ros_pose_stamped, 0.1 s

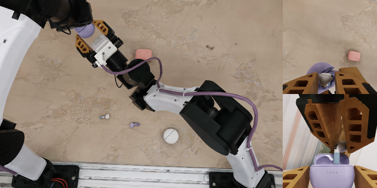R 378 171 238, 62 70 34, 63 -71 32, 49. L 391 183 277, 48 -6 -88, 19 -97 17, 15. Camera 18 16 802, 31 0 -95, 4 -100 1
right_pose: {position: {x: 0.3778, y: 0.1708, z: 0.2379}, orientation: {x: -0.477, y: -0.322, z: -0.792, w: 0.203}}
right_gripper: {position: 0.0491}
left_pose: {position: {x: 0.3910, y: 0.1825, z: 0.2770}, orientation: {x: 0.962, y: 0.113, z: 0.240, w: 0.062}}
left_gripper: {position: 0.0149}

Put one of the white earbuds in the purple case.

right_gripper: {position: 0.0419}
left_pose: {position: {x: 0.3923, y: 0.1825, z: 0.2759}, orientation: {x: 0.962, y: 0.114, z: 0.241, w: 0.061}}
left_gripper: {position: 0.0115}
